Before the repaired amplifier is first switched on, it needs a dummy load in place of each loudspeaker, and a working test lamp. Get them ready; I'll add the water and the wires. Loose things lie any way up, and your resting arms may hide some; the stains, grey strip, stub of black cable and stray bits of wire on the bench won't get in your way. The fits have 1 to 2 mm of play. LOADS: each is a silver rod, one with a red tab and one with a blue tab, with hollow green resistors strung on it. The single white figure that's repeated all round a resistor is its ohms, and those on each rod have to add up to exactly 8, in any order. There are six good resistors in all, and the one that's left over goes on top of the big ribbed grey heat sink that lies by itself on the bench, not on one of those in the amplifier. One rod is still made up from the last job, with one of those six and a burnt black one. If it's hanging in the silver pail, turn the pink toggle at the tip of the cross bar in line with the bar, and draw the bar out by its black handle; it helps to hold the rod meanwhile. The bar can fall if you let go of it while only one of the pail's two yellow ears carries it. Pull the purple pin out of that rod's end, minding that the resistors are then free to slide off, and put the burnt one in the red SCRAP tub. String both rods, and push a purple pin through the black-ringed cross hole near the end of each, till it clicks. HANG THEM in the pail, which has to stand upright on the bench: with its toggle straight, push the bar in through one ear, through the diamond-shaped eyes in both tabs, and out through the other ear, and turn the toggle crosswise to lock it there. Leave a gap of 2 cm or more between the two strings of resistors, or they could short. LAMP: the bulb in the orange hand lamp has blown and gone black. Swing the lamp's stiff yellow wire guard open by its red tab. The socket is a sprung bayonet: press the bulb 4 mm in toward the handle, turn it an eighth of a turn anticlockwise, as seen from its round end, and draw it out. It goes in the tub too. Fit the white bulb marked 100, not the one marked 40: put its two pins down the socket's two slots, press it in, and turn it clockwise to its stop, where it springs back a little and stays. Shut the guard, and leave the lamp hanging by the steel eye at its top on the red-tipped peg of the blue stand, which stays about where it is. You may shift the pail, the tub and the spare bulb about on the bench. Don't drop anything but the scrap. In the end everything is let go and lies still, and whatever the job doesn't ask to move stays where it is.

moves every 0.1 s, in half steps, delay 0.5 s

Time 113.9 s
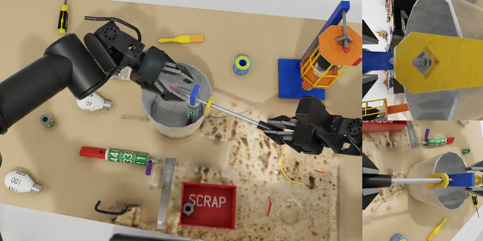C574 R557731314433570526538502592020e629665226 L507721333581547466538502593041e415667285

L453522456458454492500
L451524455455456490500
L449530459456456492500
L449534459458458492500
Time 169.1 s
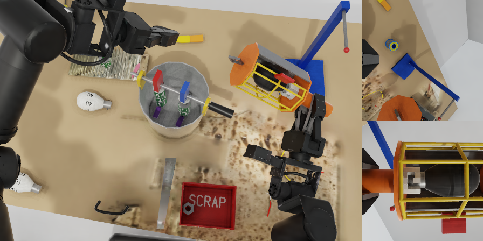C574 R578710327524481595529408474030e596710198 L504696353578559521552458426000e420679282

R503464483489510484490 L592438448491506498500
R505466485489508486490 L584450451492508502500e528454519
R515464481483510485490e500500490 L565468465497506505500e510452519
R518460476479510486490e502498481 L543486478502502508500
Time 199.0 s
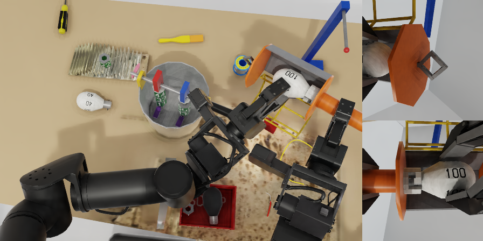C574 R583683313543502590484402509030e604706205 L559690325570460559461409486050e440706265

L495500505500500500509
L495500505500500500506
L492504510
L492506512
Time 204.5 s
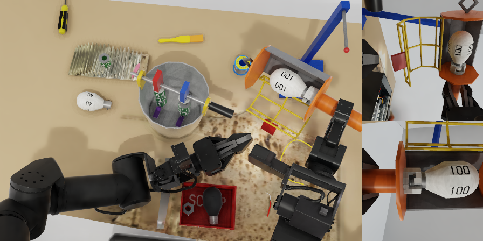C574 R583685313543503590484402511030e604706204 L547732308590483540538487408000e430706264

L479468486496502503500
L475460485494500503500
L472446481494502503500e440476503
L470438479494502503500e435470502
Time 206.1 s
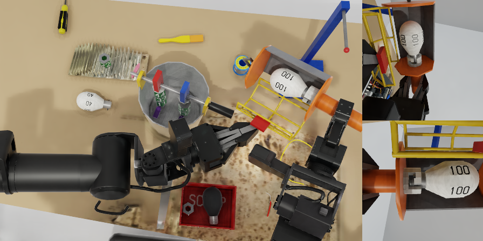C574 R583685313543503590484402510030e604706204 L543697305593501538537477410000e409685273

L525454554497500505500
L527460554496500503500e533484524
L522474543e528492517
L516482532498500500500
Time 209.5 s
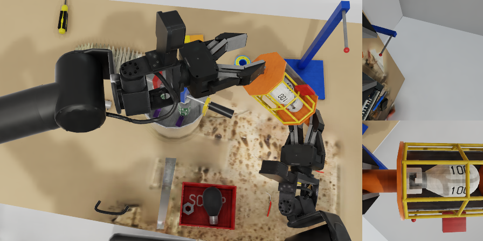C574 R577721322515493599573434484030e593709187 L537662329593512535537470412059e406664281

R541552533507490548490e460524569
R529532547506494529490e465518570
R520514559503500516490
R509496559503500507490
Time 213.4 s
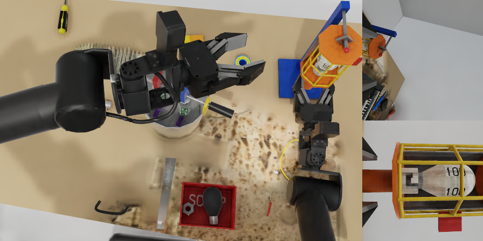C574 R591745356504483598600500496058e577714236 L537662329593512535537470412059e406664281

R500508498
R500506498
R500506498
R500506498
R502508498
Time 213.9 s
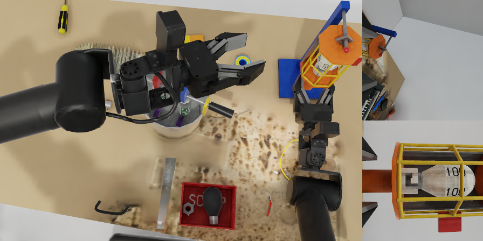C574 R591745356504483598600500496058e577714236 L537662329593512535537470412059e406664281

R502508498
R502508498
R502506498
R500504500
hold
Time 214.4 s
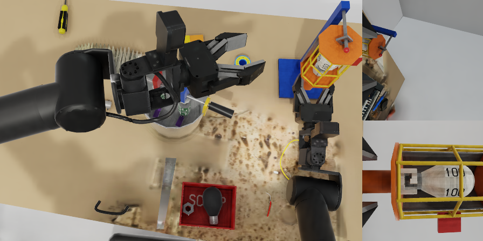C574 R591745356504483598600500496058e577714236 L537662329593512535537470412059e406664281

R502504498
R500504500
R502504500
R500504500
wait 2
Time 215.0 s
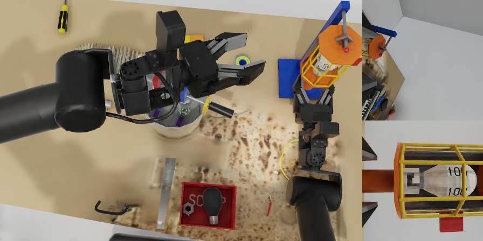C574 R591745356504483598600500496058e577714236 L537662329593512535537470412059e406664281

hold
hold
hold
hold
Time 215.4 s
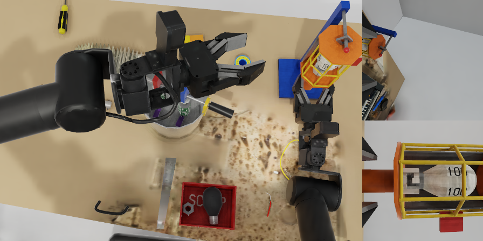C574 R591746356504483599600500496058e578714235 L537662329593512535537470412059e406664281

hold
R499496472
R498492445
R495498422
R492496416
R492482424
R491470434
R491466451
R493472463
R496484480
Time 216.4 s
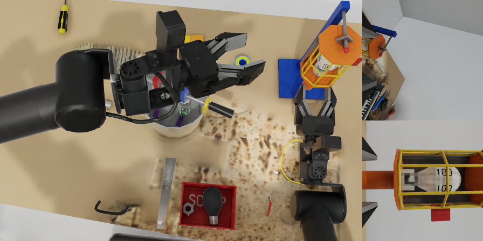C574 R591743345504483598600501496058e583716221 L537662329593512535537470412059e406664281

R498496492
hold
hold
hold
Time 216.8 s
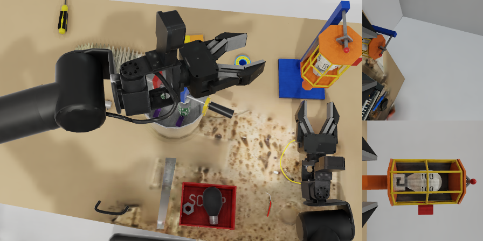C574 R589738334504483599600501496058e589715206 L537662329593512535537470412059e406664281

hold
hold
hold
hold
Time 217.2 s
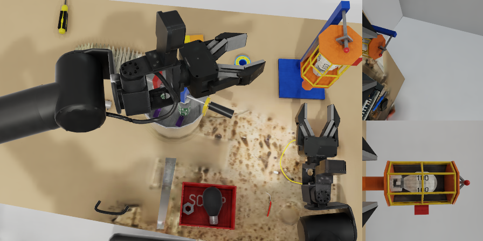C574 R589736332504483599600501496058e590714203 L537662329593512535537470412059e406664281

hold
hold
hold
hold
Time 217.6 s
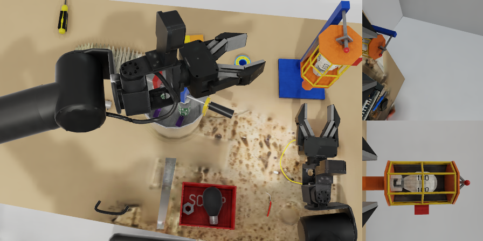C574 R589736332504483599600500496058e590714203 L537662329593512535537470412059e406664281

hold
hold
hold
hold
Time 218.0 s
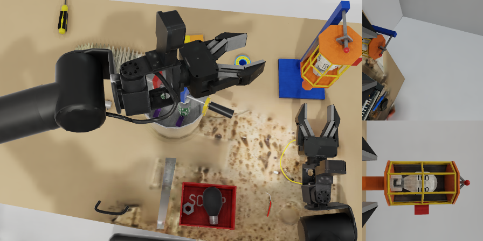C574 R589736332504483599600500496058e590714203 L537662329593512535537470412059e406664281

done
